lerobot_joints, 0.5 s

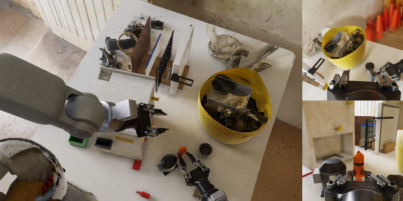R joints -157 -17 71 104 62 40 -9, 410 -156 43, 55 80 -25, 82 -57 -1, 25. L joints 83 75 -74 -132 -143 3 -20, 398 -85 272, 53 -48 -70, -79 -58 -20, 44. Camera 43 -229 1156, 40 22 -89, 47 -88 0
{"right_j1.pos": -156.6, "right_j2.pos": -16.8, "right_j3.pos": 71.4, "right_j4.pos": 104.0, "right_j5.pos": 62.4, "right_j6.pos": 40.1, "right_j7.pos": -9.4, "right_grip.pos": 25, "left_j1.pos": 83.0, "left_j2.pos": 74.7, "left_j3.pos": -74.3, "left_j4.pos": -131.6, "left_j5.pos": -142.9, "left_j6.pos": 3.1, "left_j7.pos": -19.5, "left_grip.pos": 43}

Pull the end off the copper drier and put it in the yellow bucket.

{"right_j1.pos": -152.7, "right_j2.pos": -12.2, "right_j3.pos": 72.2, "right_j4.pos": 107.3, "right_j5.pos": 63.6, "right_j6.pos": 35.9, "right_j7.pos": -12.0, "right_grip.pos": 0, "left_j1.pos": 96.2, "left_j2.pos": 79.5, "left_j3.pos": -80.3, "left_j4.pos": -123.1, "left_j5.pos": -143.1, "left_j6.pos": 4.6, "left_j7.pos": -25.2, "left_grip.pos": 43}
